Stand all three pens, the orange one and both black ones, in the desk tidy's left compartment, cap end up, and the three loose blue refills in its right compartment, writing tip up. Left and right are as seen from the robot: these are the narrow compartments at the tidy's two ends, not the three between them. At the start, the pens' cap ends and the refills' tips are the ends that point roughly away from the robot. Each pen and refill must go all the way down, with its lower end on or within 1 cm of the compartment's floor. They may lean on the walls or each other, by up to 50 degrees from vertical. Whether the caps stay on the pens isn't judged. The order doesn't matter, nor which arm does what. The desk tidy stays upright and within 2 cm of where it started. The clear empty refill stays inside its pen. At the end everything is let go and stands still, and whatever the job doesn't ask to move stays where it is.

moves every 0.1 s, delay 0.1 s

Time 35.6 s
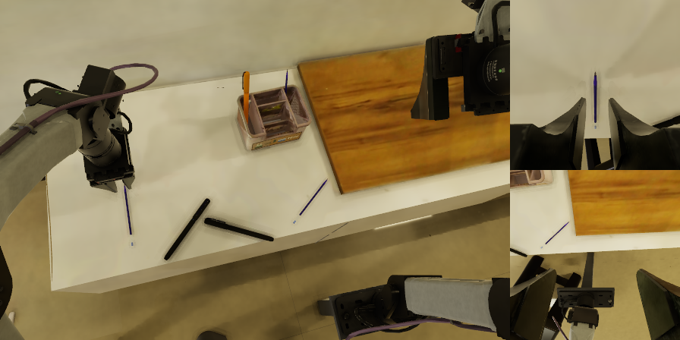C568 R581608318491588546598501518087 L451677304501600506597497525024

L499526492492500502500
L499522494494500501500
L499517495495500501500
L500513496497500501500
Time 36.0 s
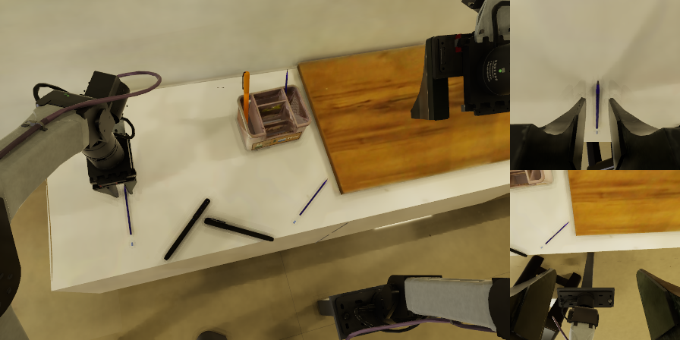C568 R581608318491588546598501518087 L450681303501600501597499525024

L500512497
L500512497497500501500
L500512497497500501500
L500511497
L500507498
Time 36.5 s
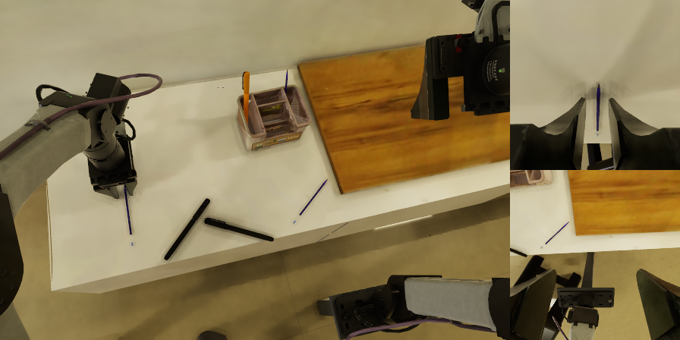C568 R581608318491588546598501518087 L450683303500600499597500525024

L500504499
L500504499
L500504499
L500504499
L500504499
L500504499
L500504499
L500504499
L500504499
L500504499
L500504499499500500476
L500504499499500500476
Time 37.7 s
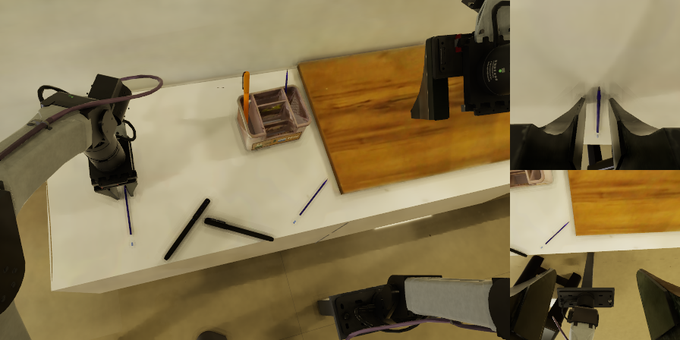C568 R581608318491588546598501518087 L451683303501600499597499525017

L499504498499500501490
L499504498
L498503498
L498503498
L499493502503500500498
L500481506506500500498
L505465512512499499498
L511448519519499499498
L526429528527500498498
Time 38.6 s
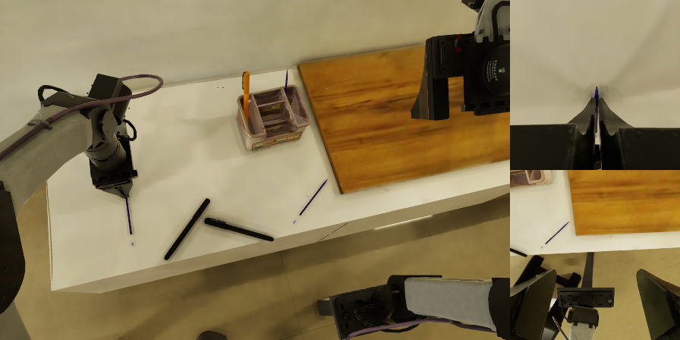C568 R581608318491588546598501518087 L451682303502600500597498525003

L538415536533501498498
L546410541536502497498
L547409543537502497498
L545409541536501497498
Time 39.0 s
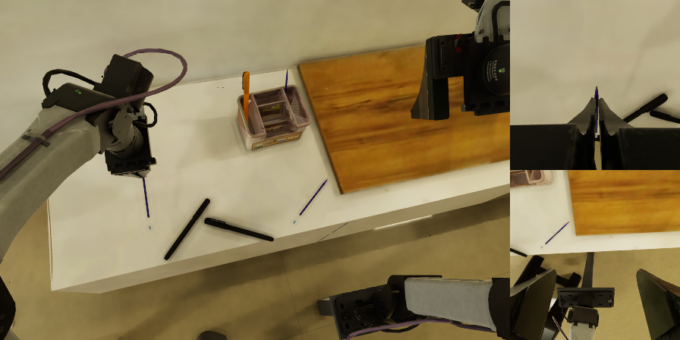C568 R581608318491588546598501518087 L464665310503597524598492518003

L543407541537500496498
L544404542538500495498
L545400542540501494498
L548396544542501493498
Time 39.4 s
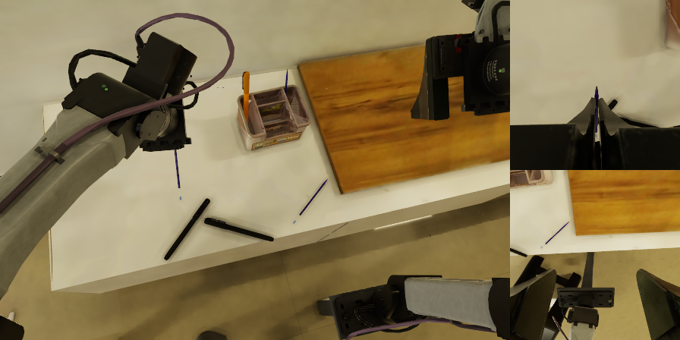C568 R581608318491588546598501518087 L480647320506587549599488508003

L550395545543501492498
L554398548544502491498
L557404551545502491498
L561425554543503492498
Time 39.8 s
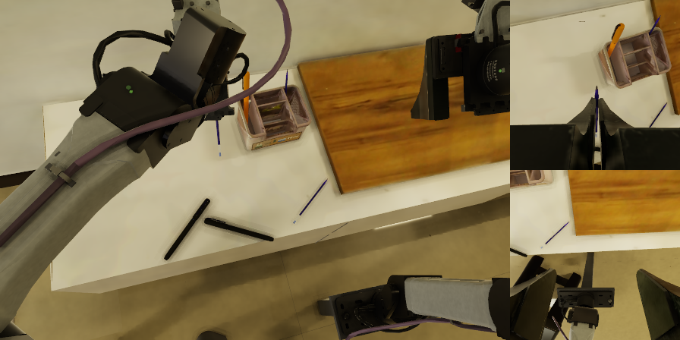C568 R581608318491588546598501518087 L498624331515564576598481497003

L563437554543503492498
L557455549538502492498
L551465544535502491498
L539468536530501490498
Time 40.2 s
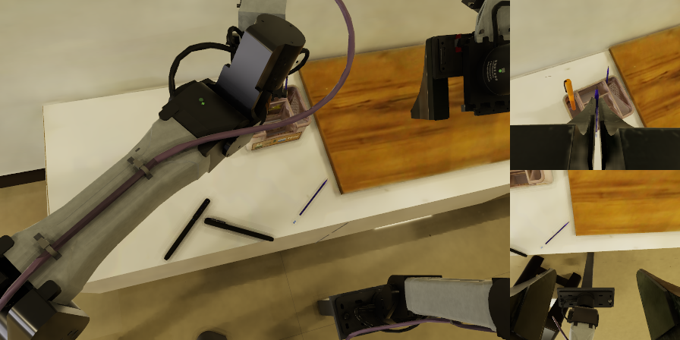C568 R581608318491588546598501518087 L519623344522540589597482484003

L531469530526500490498
L524475522522500491498
L521483517519500491498
L518494512514500493498
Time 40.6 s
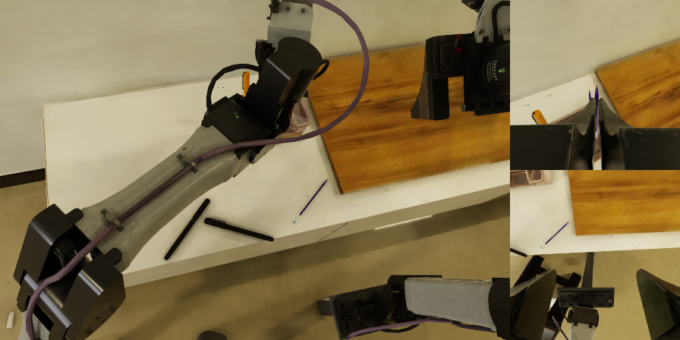C568 R581608318491588546598501518087 L529629352525526593596483479003

L515506509510500496498
L509497506509499496498
L504485505509499496498
L501471504509498495498
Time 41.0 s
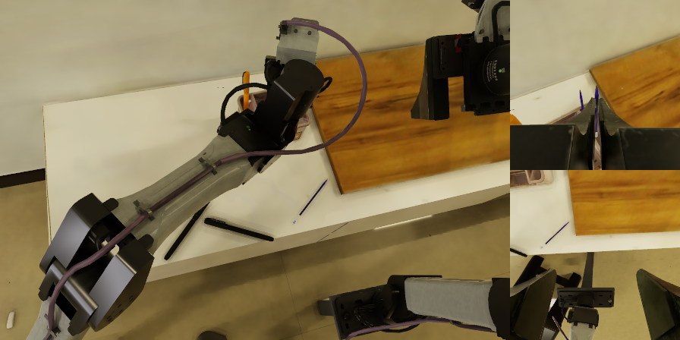C568 R581608318491588546598501518087 L533639354526524593596484477003

L500464505509498494498
L500466504509498494498
L500466504509499495498
L500468503508499495498
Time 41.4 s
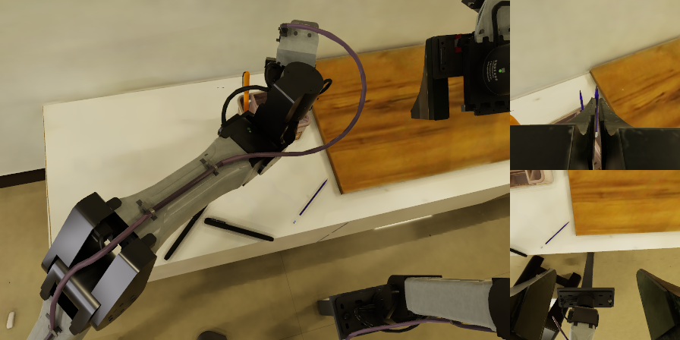C568 R581608318491588546598501518087 L533638354526521594596483477003

L500473502506499496498
L500478500504500497498
L500481500503500497498
L500483499502500498498
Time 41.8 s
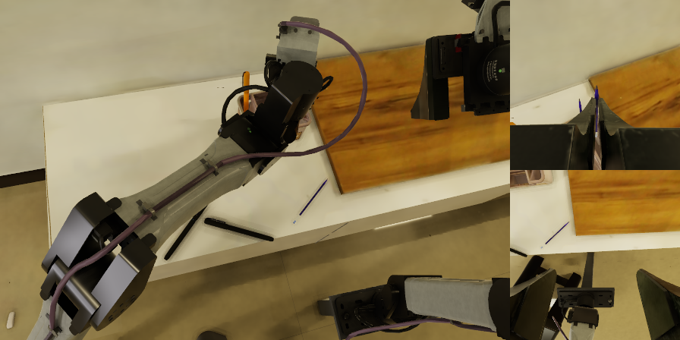C568 R581608318491588546598501518087 L534635355525517595596483478003

L500484499
L500485499
L500486499
L499490499
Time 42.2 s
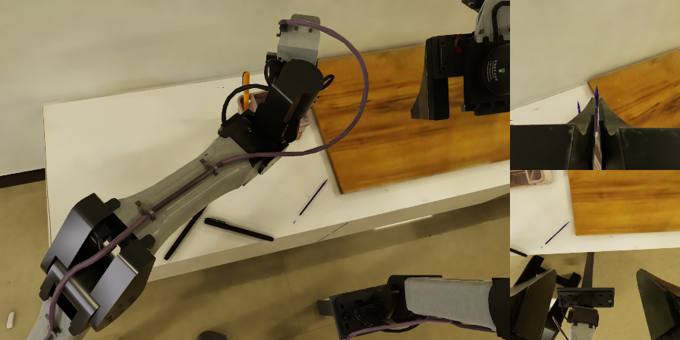C568 R581608318491588546598501518087 L534633355525515595596482477003

L499497499
L499503500
L500507500
L500508500
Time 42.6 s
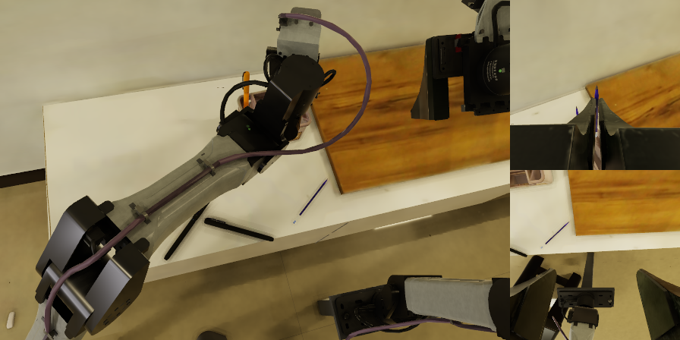C568 R581608318491588546598501518087 L534629355526513596595481477003

L500507500
L500507500
L500506500
L500505500
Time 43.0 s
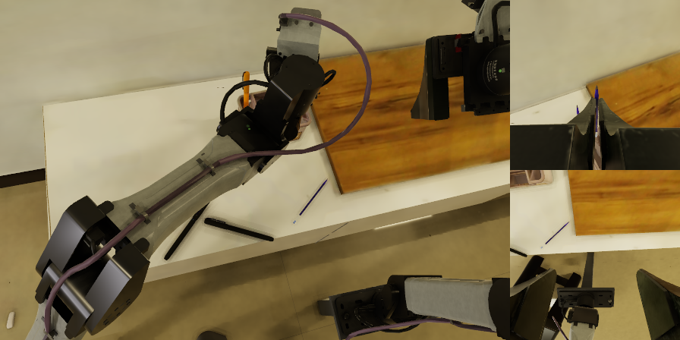C568 R581608318491588546598501518087 L534630355526514596596481477003

L500505500
L500504500
L500504501
L502516502498500501498
L503528503497500503498
L504541504496500504498
L505553505494500505498
L506564506493500506498
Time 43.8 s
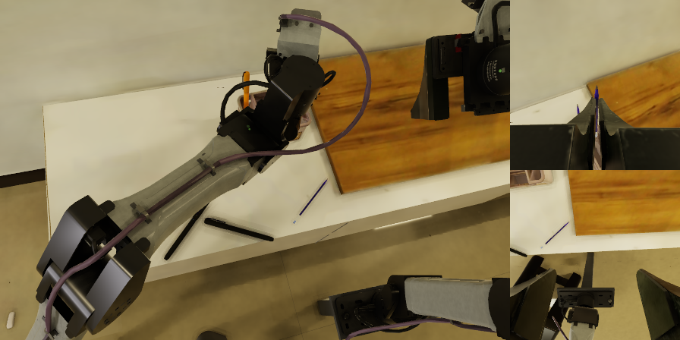C568 R581608318491588546598501518087 L534632355525516595596482477003

L506567506494500506498
L505560505495500504498
L504551505496500503498
L504536504
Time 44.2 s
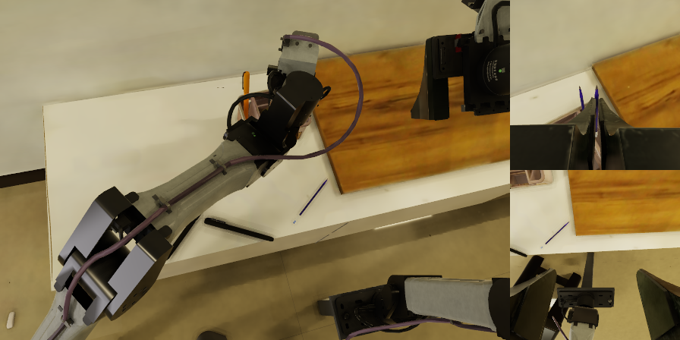C568 R581608318491588546598501518087 L535648356524523594597486478003

L503525503
L503518503
L503515503
L503515503
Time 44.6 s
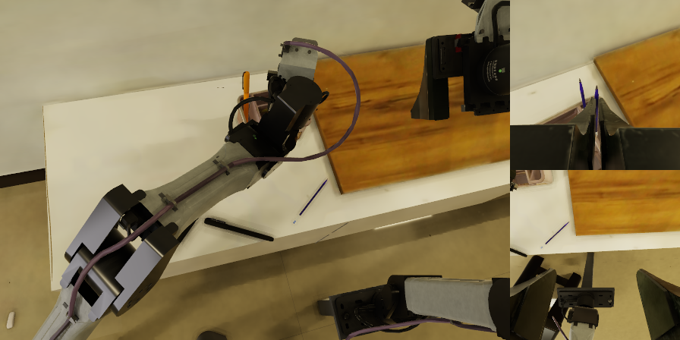C568 R581608318491588546598501518087 L535651356524525594597487479003

L503516503
L502515502
L501511501
L500503501
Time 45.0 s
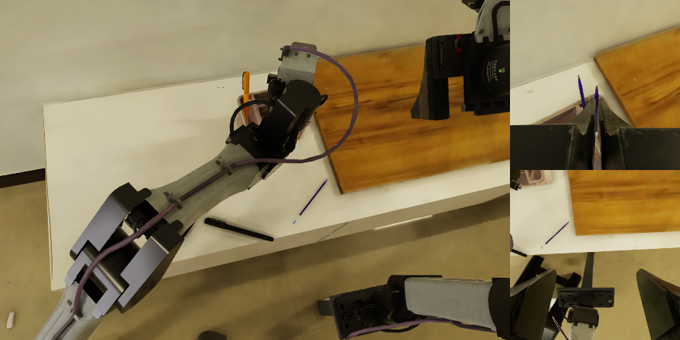C568 R581608318491588546598501518087 L535655357524525594597487479003

L500499500
hold
hold
hold
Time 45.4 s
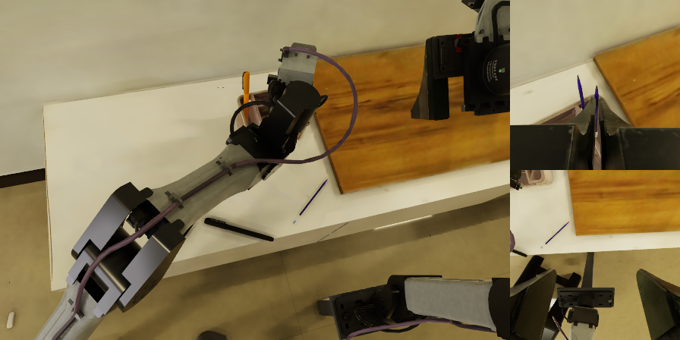C568 R581608318491588546598501518087 L535655357524524594597487479003

hold
R500500500500500500460 L500501500500500500522
R500500500500500500460 L500502499500500500522
R500500500500500500473 L500501500500500500517
hold
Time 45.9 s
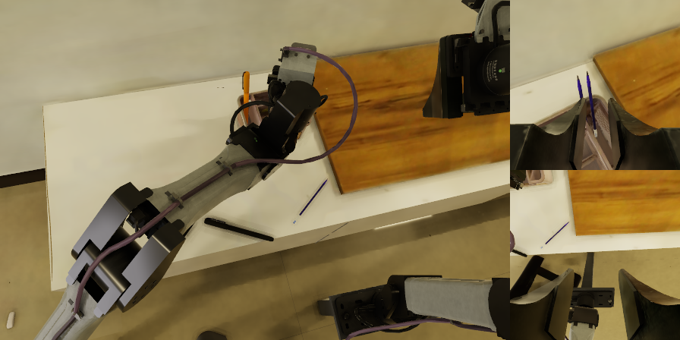C568 R581608318491588546598501518047 L536655357524524594597487479023

L499502499
L499502499
L499502499
L499503499
R495510504500510503500 L499485499501500499500
R490520509500519506500 L499467499504500497500
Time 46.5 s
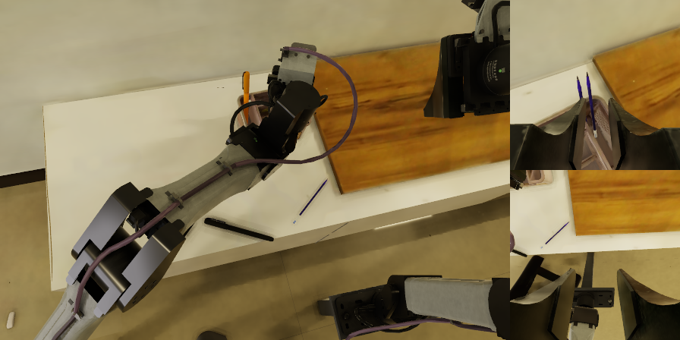C568 R580609318491588546598501517045 L536655357524524594597487479024

R480541508497529510500 L492467478495501500500
R472552508496534512500 L484468457487501504500
R467560507495537513500 L466460445486500504500
R465563508495539513500 L454451445490499502500
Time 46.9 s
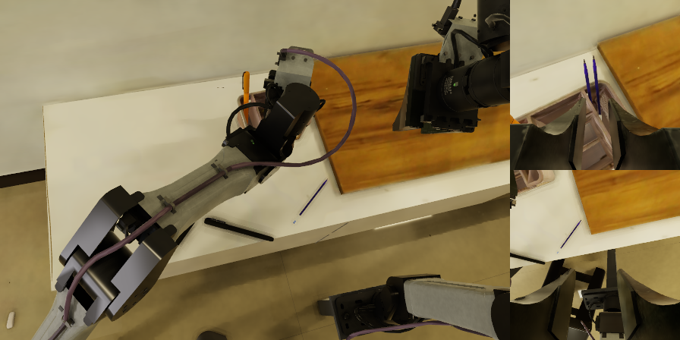C568 R574625316493593537599510494045 L532654351523532592597489479024

R464565509495540513500 L438459451493498501500
R463566508494540513500 L430471459494497502500
R466567506492537511500 L424484463493496503500
R468570504489533509500 L421488465492496503500
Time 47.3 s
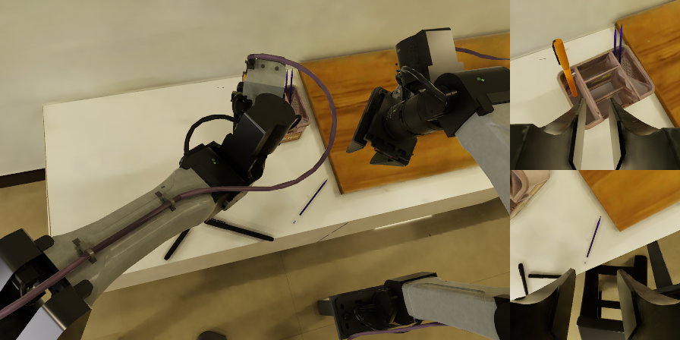C568 R563648314494596526590517459045 L515644334520539590598490482024

R479564498487523503500 L422488463492497503500
R488555492486513499500 L425486461492498503500
R494532495491507499500 L427487459492499503500
R496516497495504499500 L427490458491499504500
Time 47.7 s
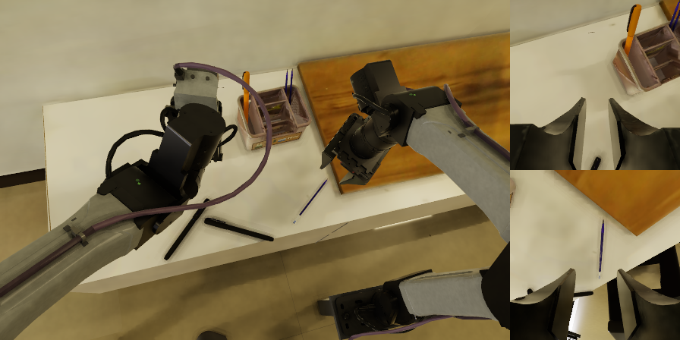C568 R557667312496599512579510439045 L489642324513546588599492490024

R497506498 L426495456491501506500
R498504497 L427497455490502507500
R498505496 L428499454490503507500
R499505496 L431499453489504506500
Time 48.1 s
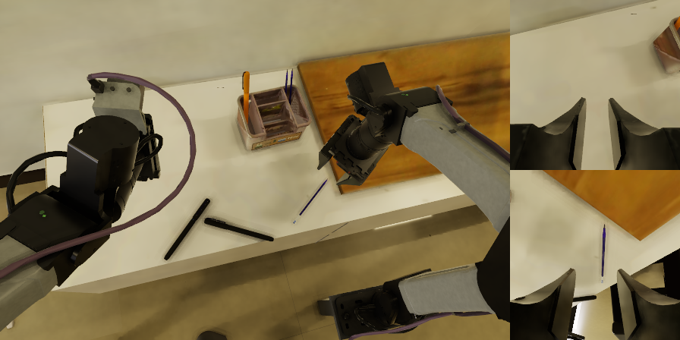C568 R556669312496599511577510437045 L464639313507551586600494496024

R499504496 L433499454490503505500
R500503496 L436499455490503505500
R500502497 L446498463493501504500
R501502498 L455498470495500503500
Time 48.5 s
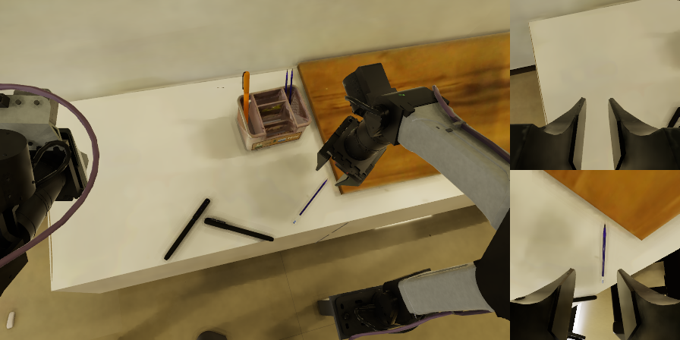C568 R556669312496599510577509437045 L440635302499555584600497503024

R501502498 L477501478496502502500
R501501498 L492503484496504501500
R501501498 L503504487496506501500
L504503489497506501500
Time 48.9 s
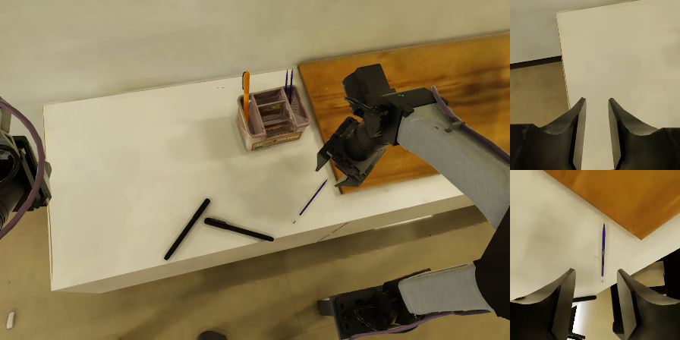C568 R556670312497599509577509437045 L430635298495556582600499507024

L504502490498505501500
L503501490498504500500
L502500492499503500500
L501500495
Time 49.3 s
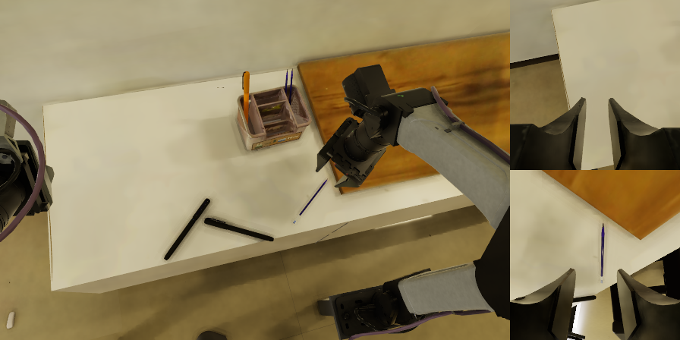C568 R556670311497600509577508437045 L431635297497558582600499504024

L500500497
hold
hold
hold
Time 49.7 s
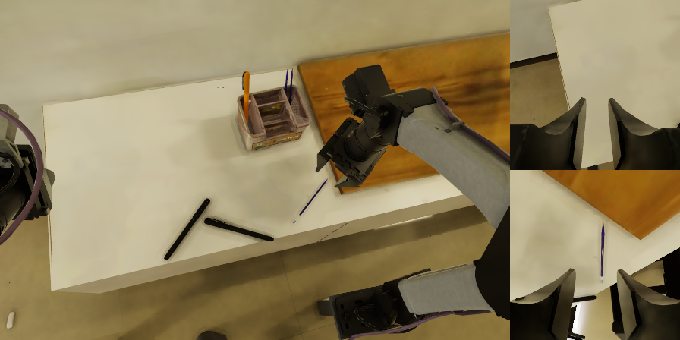C568 R556670311497600509577508437045 L431635296499558581600499502024

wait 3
R500511504500499500490
R499523508500498500490
R499528507499498500494
R500526506498498499500
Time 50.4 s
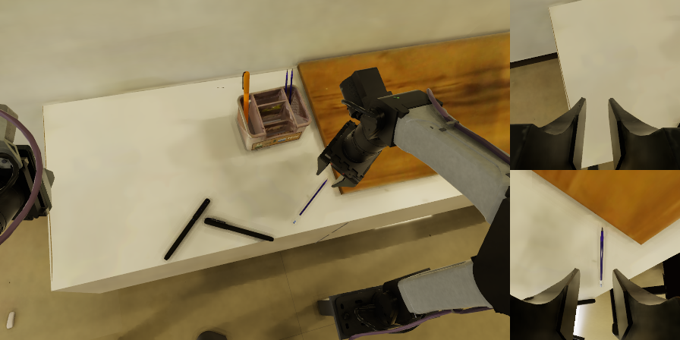C568 R556674311497600507577507437035 L431635296499558581600499502024

R500518505498498500500
R500515503498498499500
R501514500497499499500
R502514498496499499500
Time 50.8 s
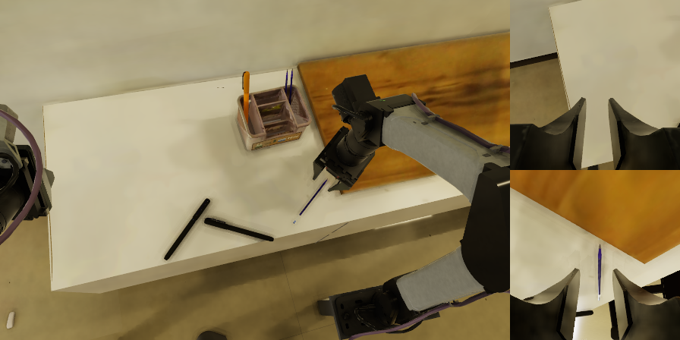C568 R556680311499600503577503437035 L431635296499558581600499502024

R502514497495499499500
R502515497495499499500
R502510498496499499500
R501506500
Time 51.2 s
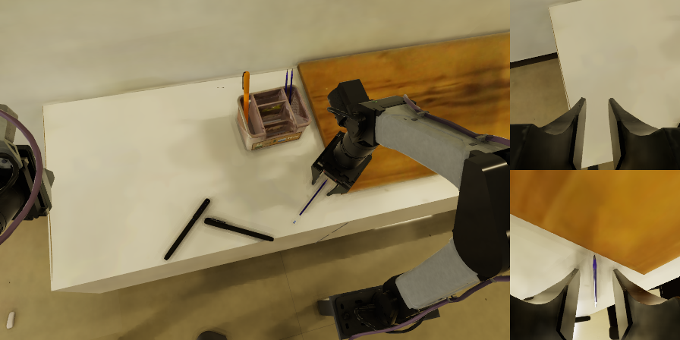C568 R556684310500600498577499437035 L431635296499558581600499502024

R501506500
R501506500
R501506500
R501506500
R501505500
R501506500
R501506500
R501505500
R501505500
R501506500
R501506500
R501505500498499500466
R501506500498499500466
R502505500498499500483
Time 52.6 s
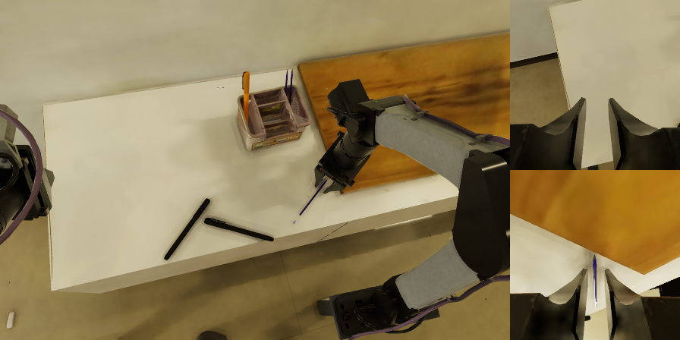C568 R556684310500600498578499437010 L431635296499558581600499502024

R501505501
R501505501
R500505501
R500496503503500500498
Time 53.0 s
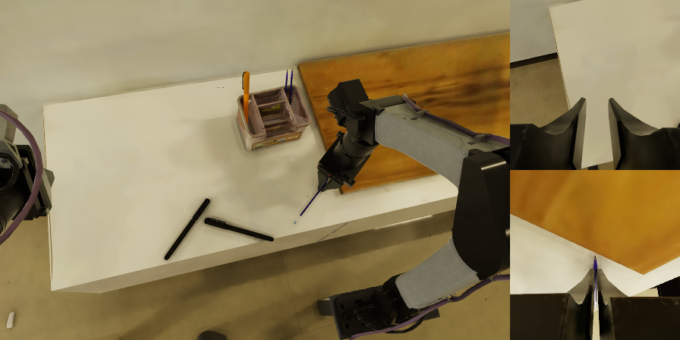C568 R557684310500600498578498438003 L431635296499558581600499502024

R499487506507501501498
R501472513515499499498
R502457520522496498498
R502442527531489493498
R502436530535484488498
R501434531536481485498
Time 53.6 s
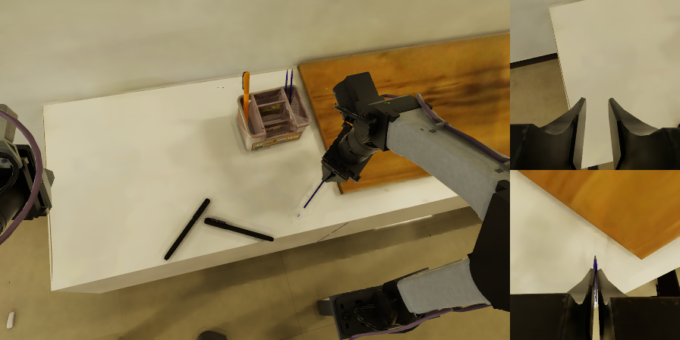C568 R557674313503599516582507443003 L431635296499558581600499502024

R501433534537481484498
R500428537539481485498
R498423540541481486498
R496418541542481486498
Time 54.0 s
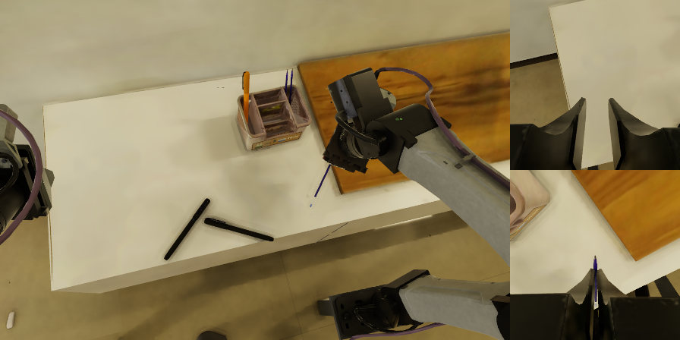C568 R556660318510589545593507465003 L431635296499558581600499502024

R494415540543481487498
R493413539543481487498
R493410536544481488498
R493414532542482489498
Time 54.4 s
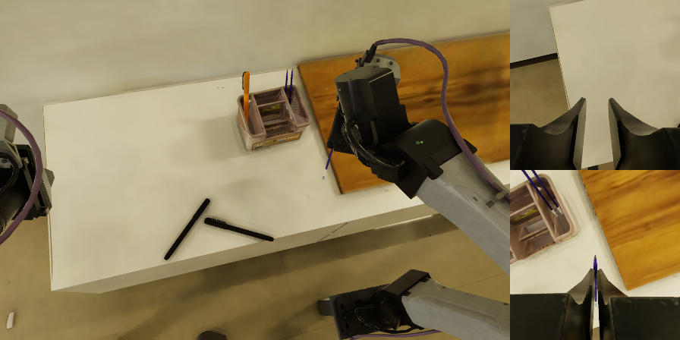C568 R554642327506567574599503489003 L431635296499558581600499502024

R493420527540483491498
R488449521529486495498
R483474515519489499498
R484482510513493501498
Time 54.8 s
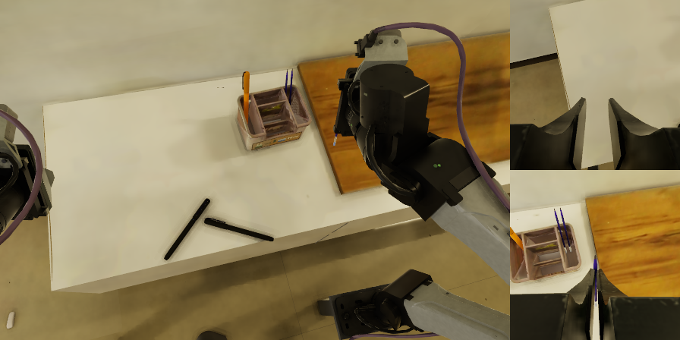C568 R552629333498545589600493506003 L431635296499558581600499502024

R487481508510495503498
R490478507510497505498
R493477506509498505498
R493479505509498505498
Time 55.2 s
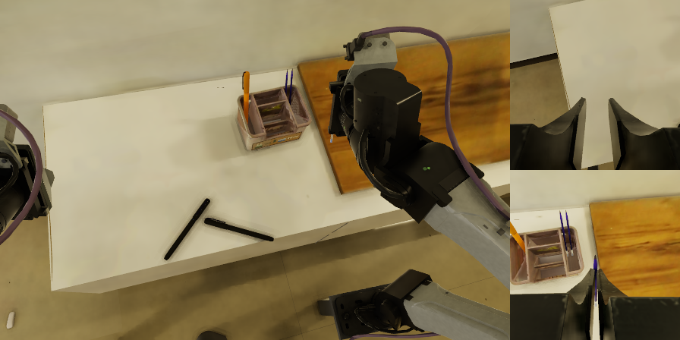C568 R550630334496543590599491509003 L431635296499558581600499502024

R494479505508498505498
R495481504507498505498
R496484502506498504498
R498487501504499503498
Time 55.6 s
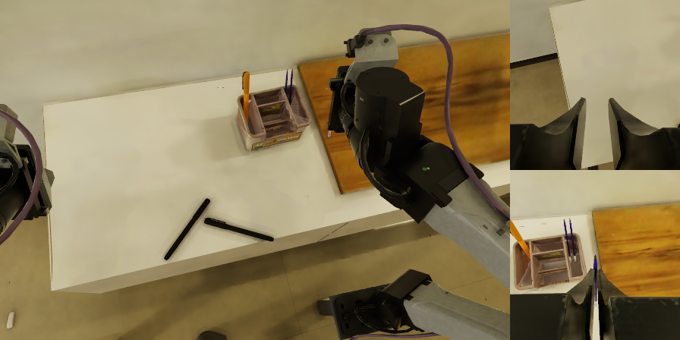C568 R548628335494539592599492510003 L431635296499558581600499502024

R499491500503499502498
R500496500
hold
hold
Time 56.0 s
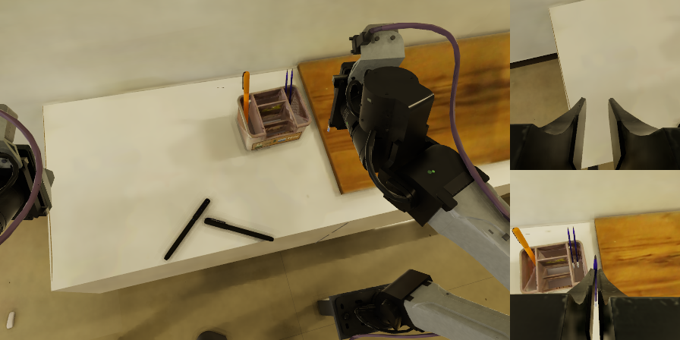C568 R548625336492535593599494511003 L431635296499558581600499502024

hold
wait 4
R494489511509502506498
R488477524519504511498
R481482534525505515498
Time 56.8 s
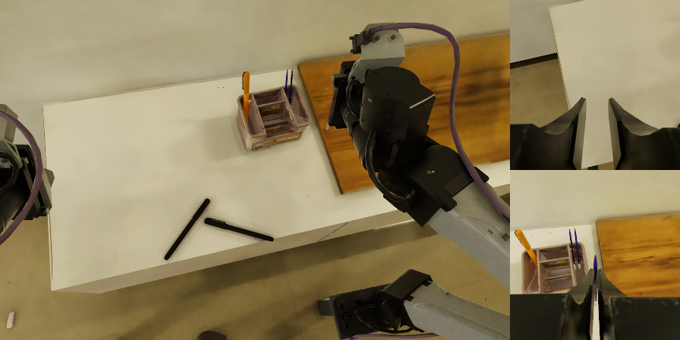C568 R547623337491532594599496511003 L431635296499558581600499502024

R477491541527507515498
R481519533516506508498
R486536522506504502498
R494522511503504501498
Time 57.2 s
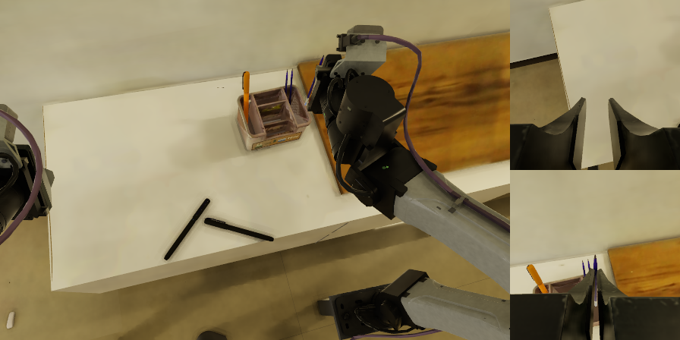C568 R541628346491515598600503508003 L431635296499558581600499502024

R497508506503503501498
R499499504503503502498
R500501503502503501498
R501505502
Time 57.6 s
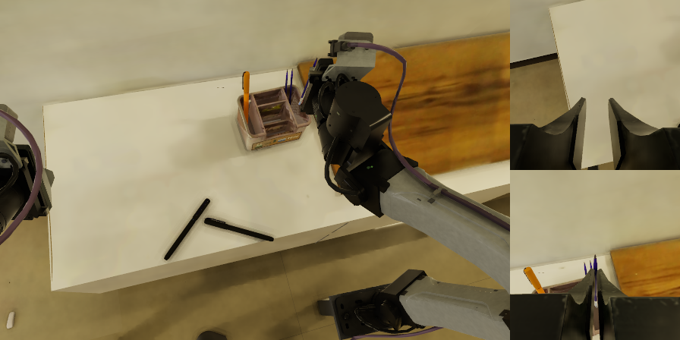C568 R540630348492513599600505507003 L431635296499558581600499502024

R501506501
R500508501
R500507500
R500505500
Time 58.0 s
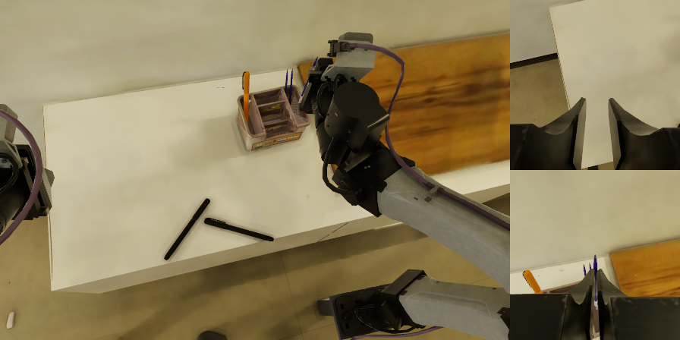C568 R540631349494512599600505505003 L431635296499558581600499502024

hold
hold
hold
hold
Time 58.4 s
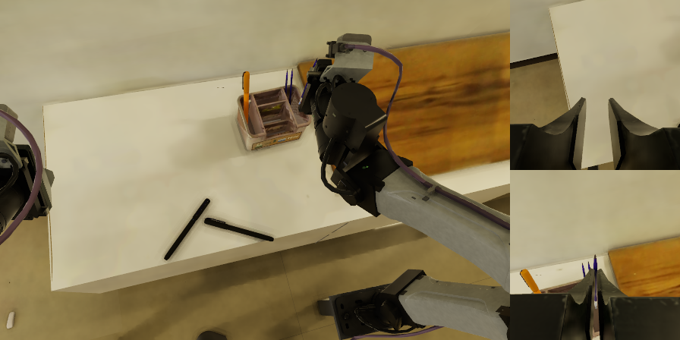C568 R540631349495512599600504505003 L431635296499558581600499502024

R498513502497499498498
R497525504494499496498
R495537506492499495498
R494541507492499494498
R494540507493499495498
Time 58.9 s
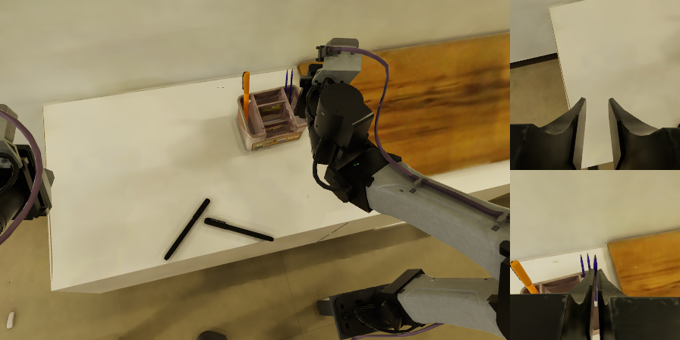C568 R539640350496519598600500505003 L431635296499558581600499502024

R495537507494499496498
R496531506495499497498
R496527505496499497498
R497516503
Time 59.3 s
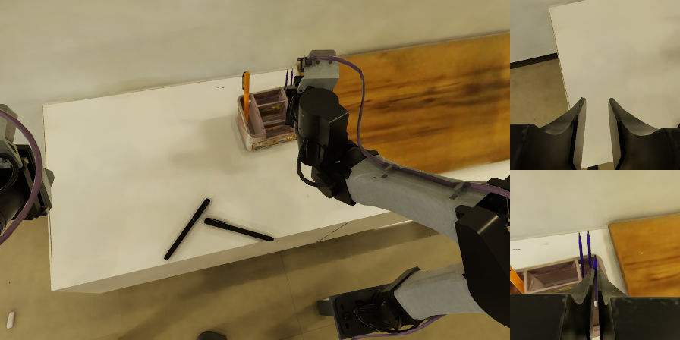C568 R538653351497527596600494505003 L431635296499558581600499502024

R498506502
R498498502
R498497502
R499498501
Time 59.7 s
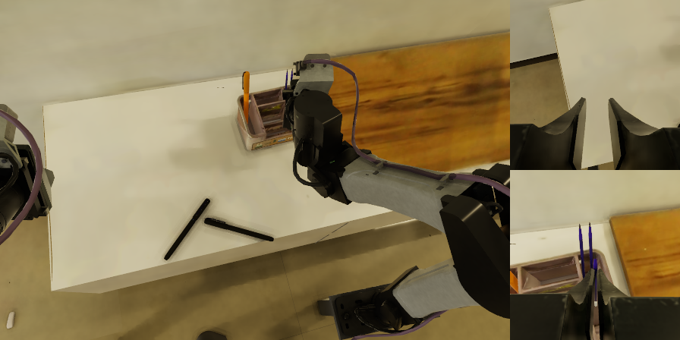C568 R538656352497529596600493505003 L431635296499558581600499502024

R499498501
R499499501
hold
hold
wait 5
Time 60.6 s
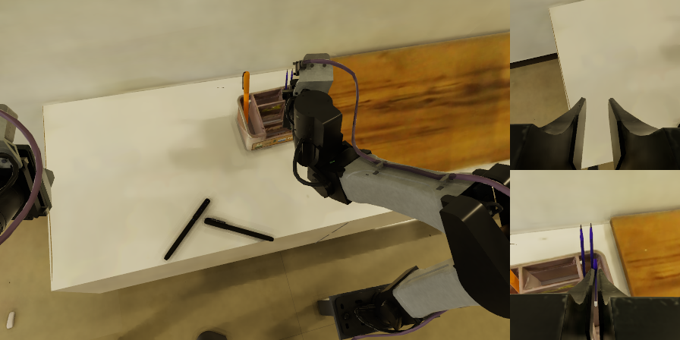C568 R537656352497528596600493506003 L431635296499558581600499502024

hold
R500499501500500501530
R500499500500500501530
R499499500500500501522
